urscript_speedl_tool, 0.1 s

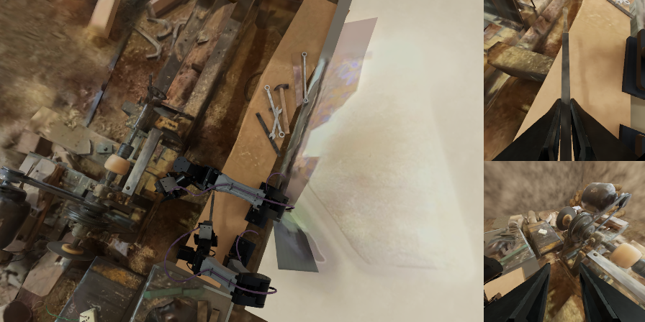R -313 1012 38, -83 26 -50, -52 0 86, 40. L -151 1250 -93, 11 69 71, 99 -6 -9, 13. Camera 1344, 0 99 17, 100 0 0

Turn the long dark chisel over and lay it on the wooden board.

speedl(in_tool([0.000, 0.000, 0.000, 0.00, 0.00, 0.00]), a=5) # right
rq_move(140) # right
speedl(in_tool([-0.035, 0.047, 0.101, -0.37, -0.05, 0.20]), a=5) # left
rq_move(255) # left
